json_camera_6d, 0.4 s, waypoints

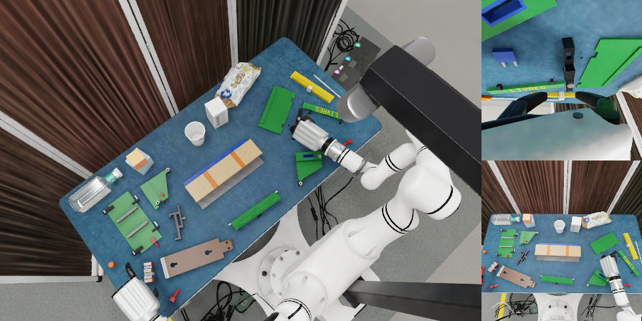R 233 -122 1223, 7 -36 93, -95 -30 -4, 37, tips -9 71 130, -9 129 136, -15 88 81, -33 87 76, -52 92 73. L -289 340 956, -22 -19 96, -62 -73 -29, 103, tips -8 39 137, -9 158 146, 6 89 89, 23 90 84, 42 97 82. Camera 1201, 0 -33 -94
{"right": {"position": [0.233, -0.122, 1.223], "rotation": [-0.297, 0.883, 0.364, -0.952, -0.302, -0.044], "gripper": 0.037, "thumb": [-0.009, 0.071, 0.130], "index": [-0.009, 0.129, 0.136], "middle": [-0.015, 0.088, 0.081], "ring": [-0.033, 0.087, 0.076], "little": [-0.052, 0.092, 0.073]}, "left": {"position": [-0.289, 0.340, 0.956], "rotation": [-0.753, 0.656, -0.043, -0.619, -0.730, -0.291], "gripper": 0.103, "thumb": [-0.008, 0.039, 0.137], "index": [-0.009, 0.158, 0.146], "middle": [0.006, 0.089, 0.089], "ring": [0.023, 0.090, 0.084], "little": [0.042, 0.097, 0.082]}}

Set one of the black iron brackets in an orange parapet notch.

{"right": {"position": [0.215, -0.114, 1.255], "rotation": [-0.168, 0.835, 0.525, -0.970, -0.235, 0.063], "gripper": 0.034, "thumb": [-0.009, 0.071, 0.130], "index": [-0.009, 0.129, 0.136], "middle": [-0.015, 0.088, 0.081], "ring": [-0.033, 0.087, 0.076], "little": [-0.052, 0.092, 0.073]}, "left": {"position": [-0.289, 0.340, 0.956], "rotation": [-0.753, 0.656, -0.043, -0.619, -0.730, -0.291], "gripper": 0.103, "thumb": [-0.008, 0.039, 0.137], "index": [-0.009, 0.158, 0.146], "middle": [0.006, 0.089, 0.089], "ring": [0.023, 0.090, 0.084], "little": [0.042, 0.097, 0.082]}}
